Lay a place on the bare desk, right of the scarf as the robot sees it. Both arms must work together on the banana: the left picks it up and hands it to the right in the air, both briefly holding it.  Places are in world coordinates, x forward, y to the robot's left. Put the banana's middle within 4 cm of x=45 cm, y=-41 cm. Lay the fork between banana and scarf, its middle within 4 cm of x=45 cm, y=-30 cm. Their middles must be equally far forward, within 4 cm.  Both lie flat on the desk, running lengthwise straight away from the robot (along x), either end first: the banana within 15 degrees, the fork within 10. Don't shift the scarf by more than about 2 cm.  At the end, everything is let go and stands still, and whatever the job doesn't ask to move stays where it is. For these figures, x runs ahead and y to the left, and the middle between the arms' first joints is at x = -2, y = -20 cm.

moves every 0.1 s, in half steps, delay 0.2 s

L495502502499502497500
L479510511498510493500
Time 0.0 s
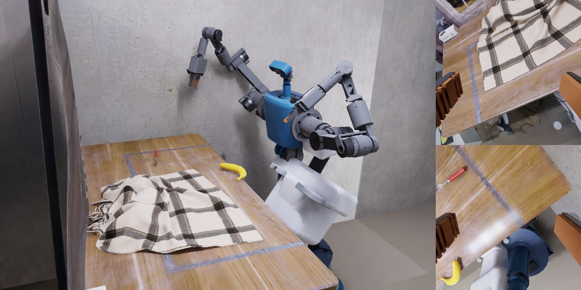C520 R470610790474596490534519592068 L571606601426563476500535594068

L459524523496518488500
L442538536494526481500
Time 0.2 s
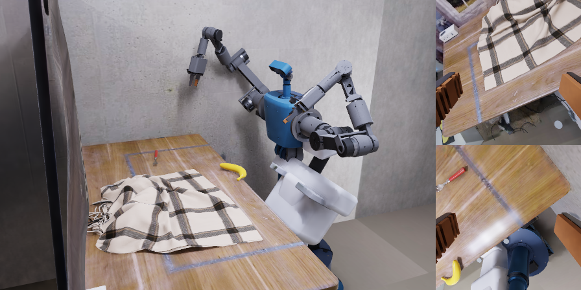C520 R470610790474596490534519592068 L569607602427565477503537593068

L429552548492534476500
L420570560493540474500
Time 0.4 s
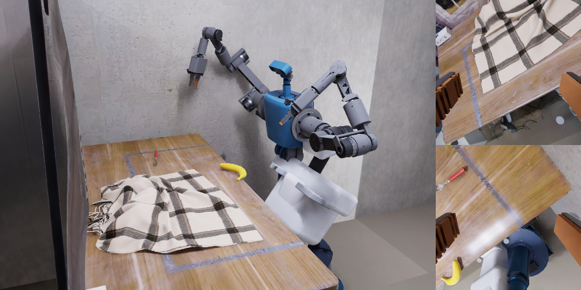C520 R470610790474596490534519592068 L563611606430569482515539591068

L418586572496546471500
L423600582500550470500
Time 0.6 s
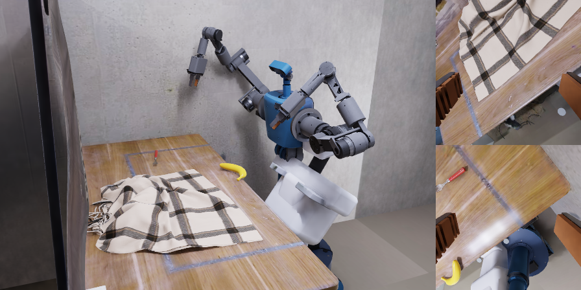C520 R470610790474596490534519592068 L554619612435575489532540586068

L429614593504552472500
L439622601508554473500
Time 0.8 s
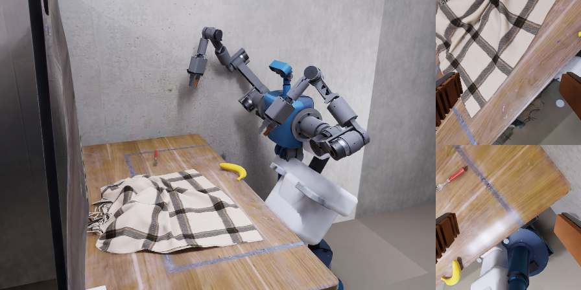C520 R470610790474596490534519592068 L546630621444583500553536577068

L453626609513552475500
L472622611517548477500
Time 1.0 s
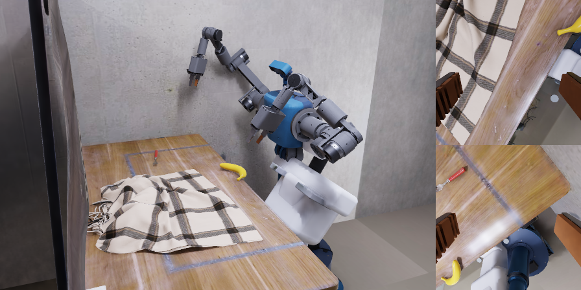C520 R470610790474596490534519592068 L539643632454588512572528564068

L488614608520546480500
L498600604521540484500
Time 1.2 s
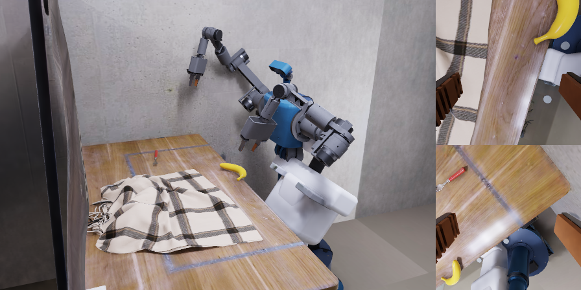C520 R470610790474596490534519592068 L536657644466591525585518550068

L504584593519532488500
L508566576519524490500
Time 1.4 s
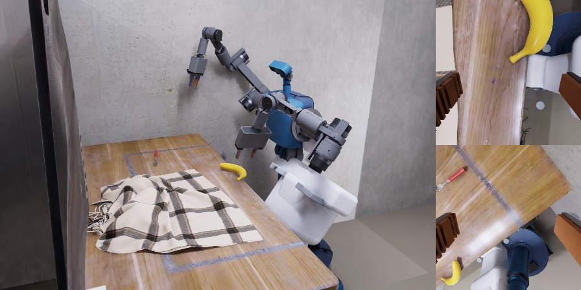C520 R470610790474596490534519592068 L535668656477590537593509536068

L509544557515516493500
L505524532510508497500
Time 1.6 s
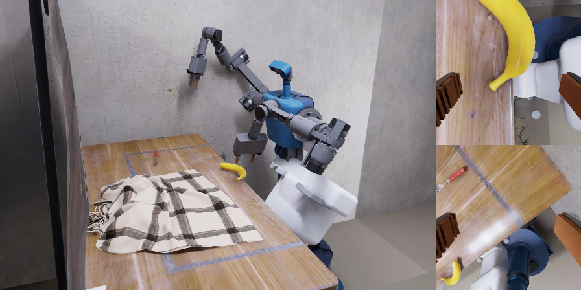C520 R470610790474596490534519592068 L536676664485588544596503527068

L500508511
hold
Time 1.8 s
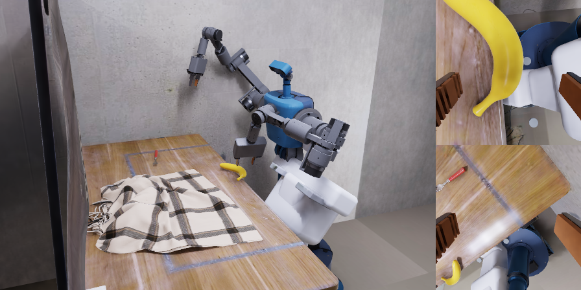C520 R470610790474596490534519592068 L537679668488587548597501523068

L496496499
L496496499
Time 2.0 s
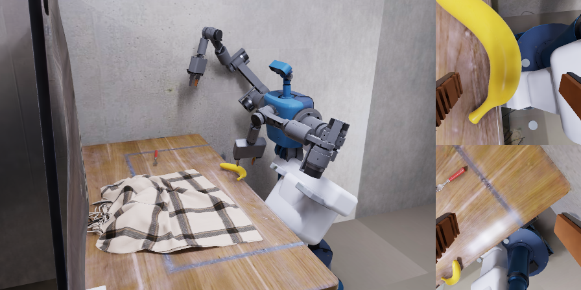C520 R470610790474596490534519592068 L537679668488587548597501523068

hold
L497510503502500501493
L495522509500500500493
L494524511
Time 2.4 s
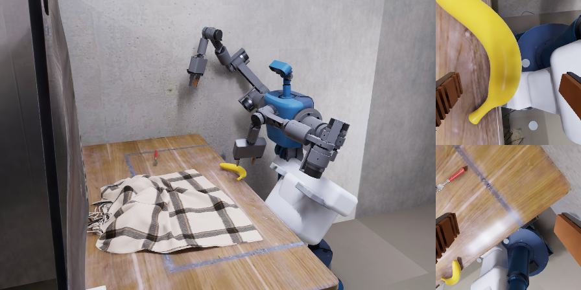C520 R470610790474596490534519592068 L537680669488586549597501523064

L494524511
L495520507
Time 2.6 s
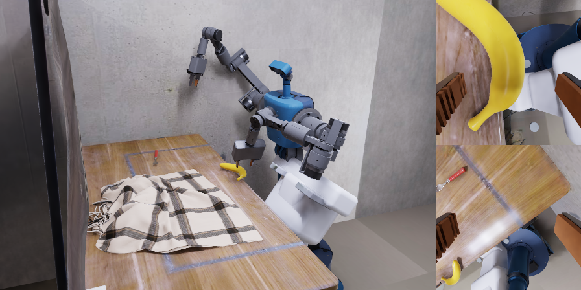C520 R470610790474596490534519592068 L536682670488586549597501523062

L495520507
L495522509
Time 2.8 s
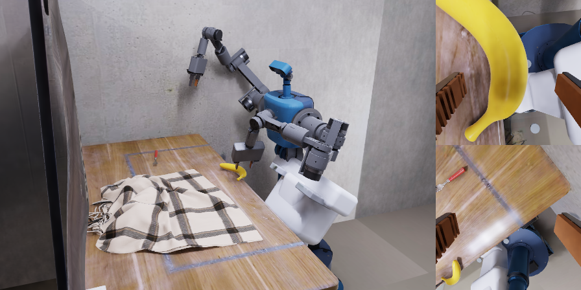C520 R470610790474596490534519592068 L536685671488586549597501523062

L497524509501500498500
L497524509
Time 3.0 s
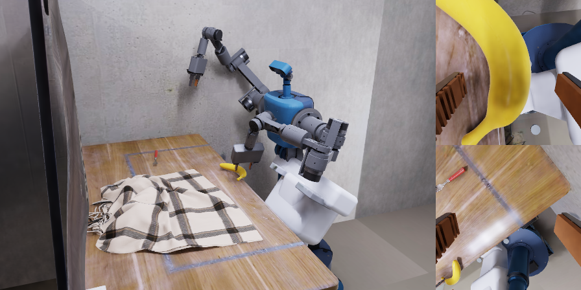C520 R470610790474596490534519592068 L535687672488586549597501523062

L495520509
L496514505
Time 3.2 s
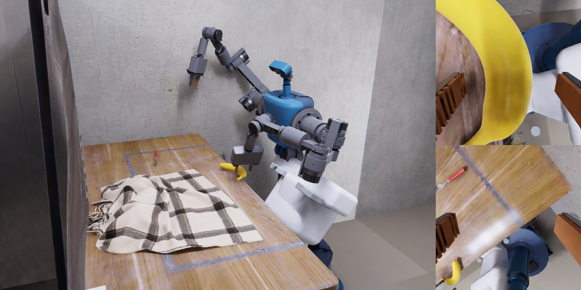C520 R470610790474596490534519592068 L535690673489587549597500522062

L497510503
L497506501500500500460
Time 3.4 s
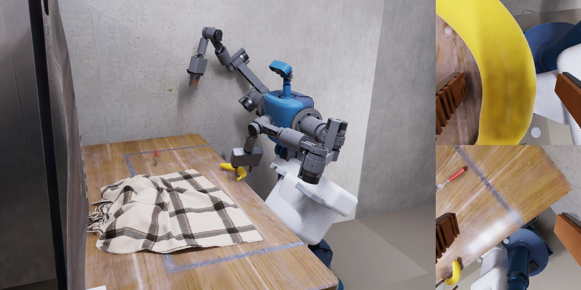C520 R470610790474596490534519592068 L535692674489587549597500522062

L500502500500500500460
L500498500500500500463
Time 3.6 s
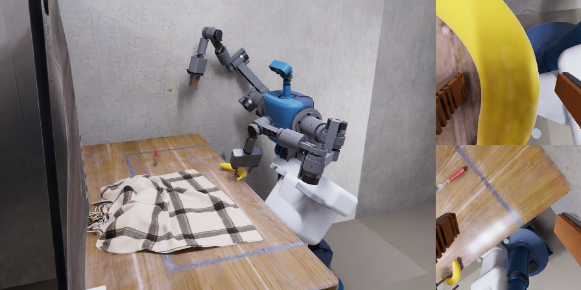C520 R470610790474596490534519592068 L535693674489587549598500522038

L498498499500500500465
L498500499500500500466
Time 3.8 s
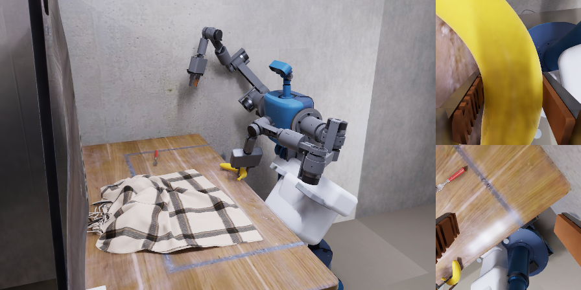C520 R470610790474596490534519592068 L535693674489587549598500522035

L500500500500500500466
L500488500
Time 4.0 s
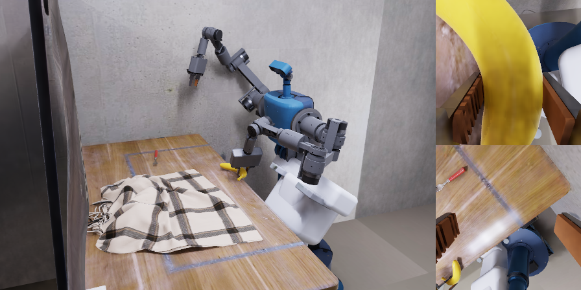C520 R470610790474596490534519592068 L534693674489587549598500522035

L498476499
L498472499
L500472500
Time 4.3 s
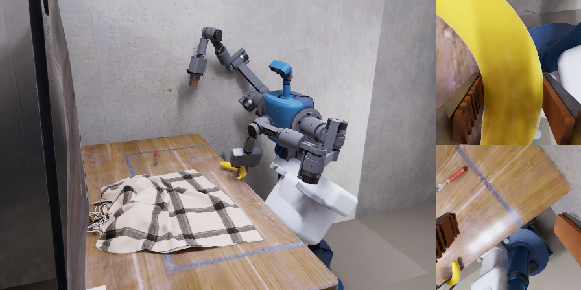C520 R470610790474596490534519592068 L534690674488586549597501522035

L500472500
L500472500
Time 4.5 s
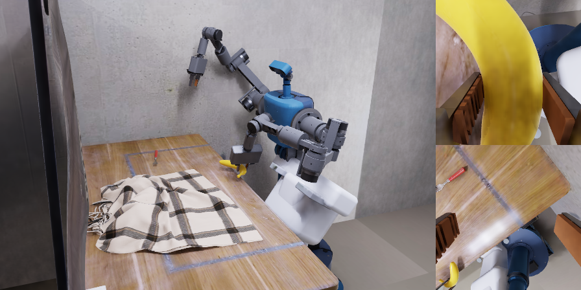C520 R470610790474596490534519592068 L534687674488586549598501522035

L500476500
L500488500
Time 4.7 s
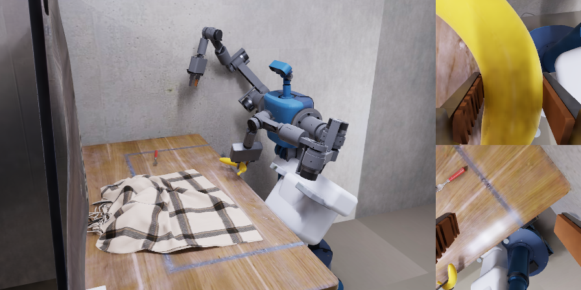C520 R470610790474596490534519592068 L534684674488586549598501522035

hold
hold
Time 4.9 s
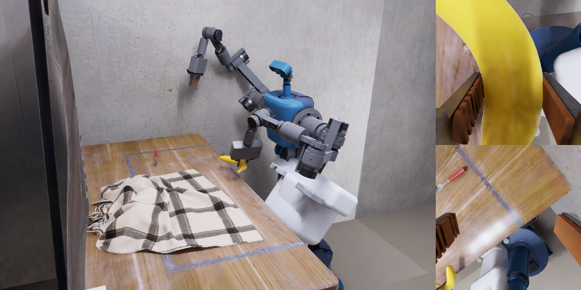C520 R470610790474596490534519592068 L534683674488586549598501522035

hold
L480494503495502507490
